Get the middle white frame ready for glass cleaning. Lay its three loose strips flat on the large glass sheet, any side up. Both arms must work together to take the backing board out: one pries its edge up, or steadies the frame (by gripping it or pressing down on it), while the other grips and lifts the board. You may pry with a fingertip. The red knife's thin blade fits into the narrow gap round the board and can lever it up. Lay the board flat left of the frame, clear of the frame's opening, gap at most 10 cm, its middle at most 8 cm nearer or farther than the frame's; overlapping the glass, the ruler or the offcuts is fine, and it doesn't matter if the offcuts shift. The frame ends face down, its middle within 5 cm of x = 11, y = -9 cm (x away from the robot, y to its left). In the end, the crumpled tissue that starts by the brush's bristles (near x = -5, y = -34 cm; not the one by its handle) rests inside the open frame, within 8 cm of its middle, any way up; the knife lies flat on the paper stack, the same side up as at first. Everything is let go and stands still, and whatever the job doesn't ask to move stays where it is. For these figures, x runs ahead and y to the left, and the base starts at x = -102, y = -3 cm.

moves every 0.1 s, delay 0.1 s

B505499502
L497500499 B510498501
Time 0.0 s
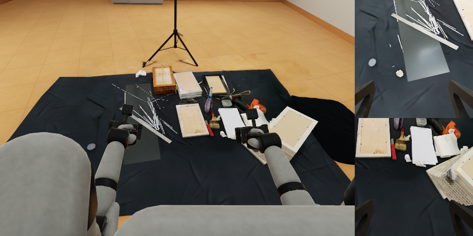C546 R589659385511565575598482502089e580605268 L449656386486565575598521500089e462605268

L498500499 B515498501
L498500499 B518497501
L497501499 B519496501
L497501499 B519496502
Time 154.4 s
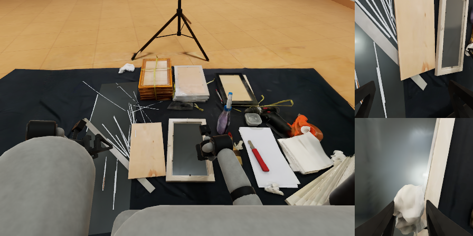C546 R531672362490588546598500521034e552607264 L431646346556574538578438505088e439597258

R481499516503496501490
R485502514503497501490
R485506513503496501490
R485508510502496502490
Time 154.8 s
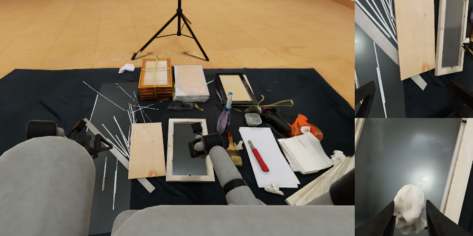C546 R523675367488587548596499526034e549604270 L431646346556574538578438505088e439597258

R489505510503497502490
R490502510503498502490
R493501507
R495501506
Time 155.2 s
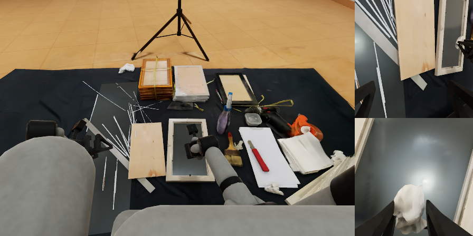C546 R519678369485586549595500530034e548603272 L431646346556574538578438505088e439597258

R496502506502499501490
R497505505501498501490
R497505505
R497503505502499501490
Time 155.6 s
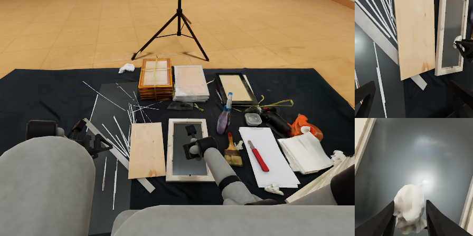C546 R518680370484586549595499532034e548602274 L431646346556574538578438505088e439597258

R498503502
R499503501
R499503500
R499503500
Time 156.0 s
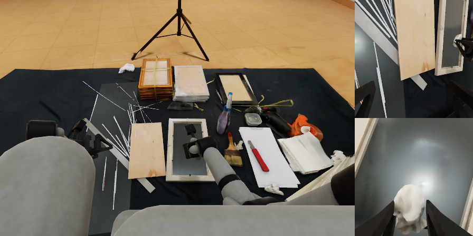C546 R518680371484585551595499532034e548602275 L431646346556574538578438505088e439597258

R499502500
R499502500
R499502500
R499502499
R499502499
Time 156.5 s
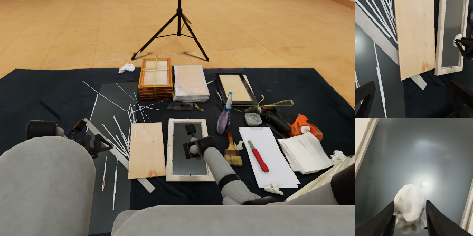C546 R518680371483585551595499532034e548602275 L431646346556574538578438505088e439597258

R499502499
R499502499
R499502499
R499502499
R499502499499500500523
R499502499500500500523
R500502500500500500517
R501498503
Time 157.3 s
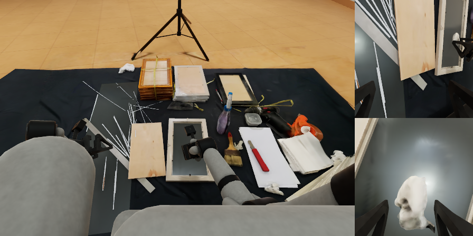C546 R517681370483585550595500532054e547602274 L431646346556574538578438505088e439597258

R501497504
R501498503
R501498503
R501486501501500500535
R500474500500500500535
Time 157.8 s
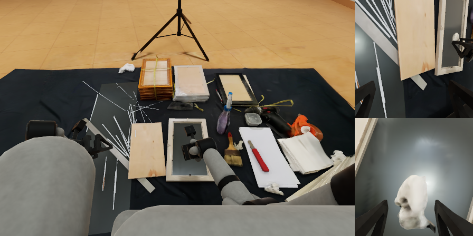C546 R518680370483585550595500532061e548602274 L431646346556574538578438505088e439597258

R499464493500500500521
R501464482
R502465473
R503466470
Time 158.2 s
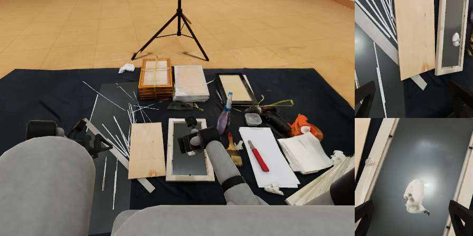C546 R517663369482584551595501532088e550605269 L431646346556574538578438505088e439597258

R501470473
R502474477
R501488486
R501499494
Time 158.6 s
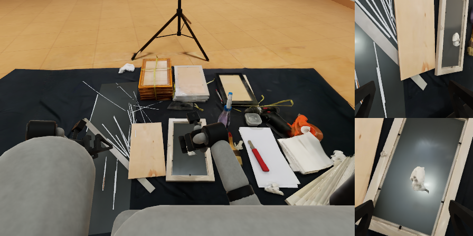C546 R518649360482584551595501532088e552607262 L431646346556574538578438505088e439597258

R501505496
R501505496
R501505496
R501505496
R500504497
R500503498
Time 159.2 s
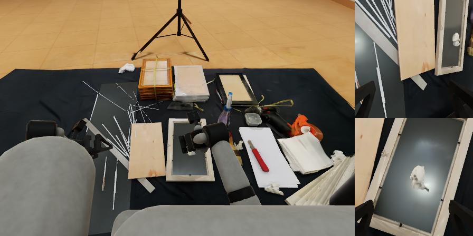C546 R518649360483584551595501531088e552607261 L431646346556574538578438505088e439597258

R500502499
R500502499
hold
hold
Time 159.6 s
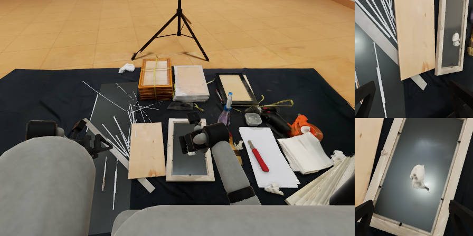C546 R518649359483584551595501531088e552608261 L431646346556574538578438505088e439597258

hold
hold
hold
hold
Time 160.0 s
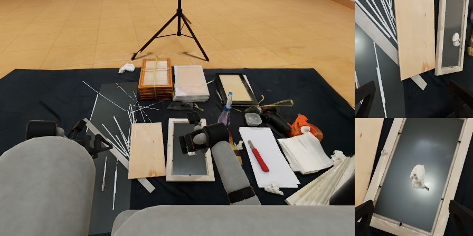C546 R518649359483584551595501531088e552608261 L431646346556574538578438505088e439597258

hold
hold
hold
hold
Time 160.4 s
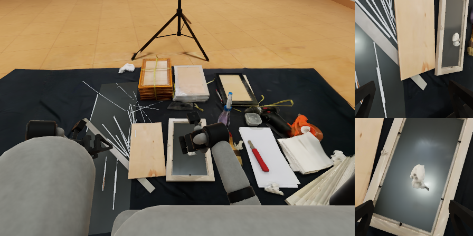C546 R518649359483584551595501531088e552608261 L431646346556574538578438505088e439597258

done
